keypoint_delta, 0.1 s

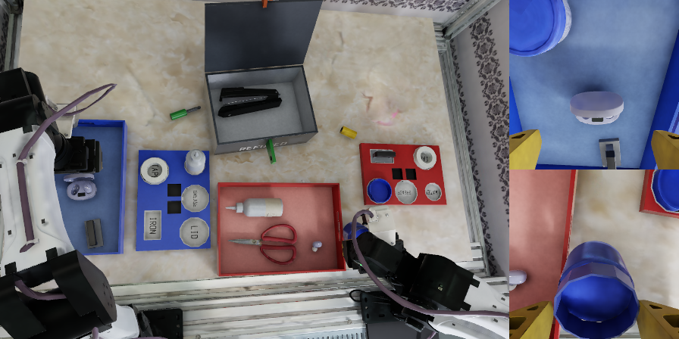R 389 765 18, 6 93 36, 98 -12 16, 54. L -223 749 164, -1 100 0, 100 1 9, 72. Camera 860, 18 96 22, 98 -19 0

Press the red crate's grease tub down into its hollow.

R464507475513486532475496515 L500500500505500500496500499
